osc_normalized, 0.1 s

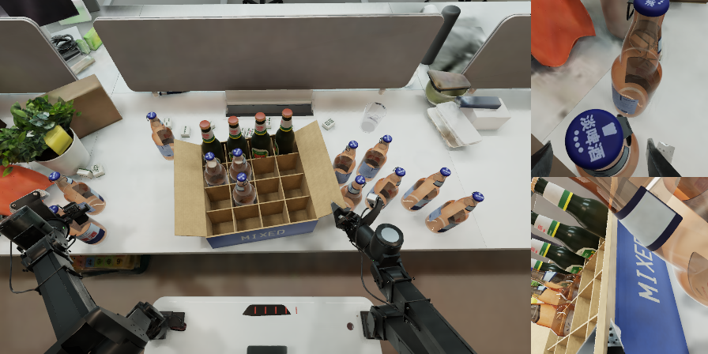R 306 -196 154, 84 49 -24, 9 -56 -82, 4. L 258 558 190, 60 47 -65, 62 -78 0, 61. Camera -8 2 896, 48 0 -87, 0 -100 0

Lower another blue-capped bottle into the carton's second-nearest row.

[0.000, 0.000, 0.000, 0.000, 0.000, 0.000, 1.00, 0.017, 0.015, -0.023, 0.000, 0.000, 0.000, -0.29]
